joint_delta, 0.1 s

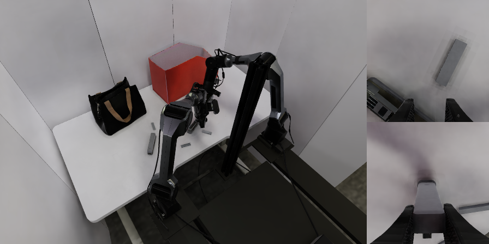R joints 14 113 -79 19 66 74, 330 -134 101, -14 28 -95, -91 -42 1, 23. L joints -55 118 -83 -4 51 68, 240 -53 70, 0 -17 -99, -87 49 -9, 23. Camera -331 437 992, 53 -35 -78, -55 -84 0

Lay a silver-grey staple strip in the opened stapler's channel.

R500500500500500500495 L483543446506568610501
